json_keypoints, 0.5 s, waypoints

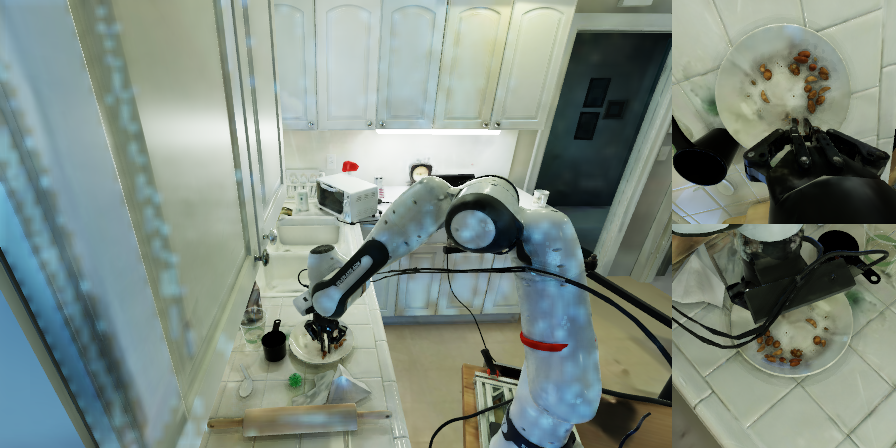R 535 -149 27, -3 3 -100, -100 -2 3, 18. Camera 286 568 792, 27 -87 -41, -96 -29 0
{"arm": {"points": [538.6, -152.9, 146.6, 554.3, -148.9, 26.3, 516.7, -149.4, 27.2]}}

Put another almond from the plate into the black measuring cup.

{"arm": {"points": [542.2, -153.9, 137.0, 557.9, -150.0, 16.6, 519.8, -151.1, 17.6]}}
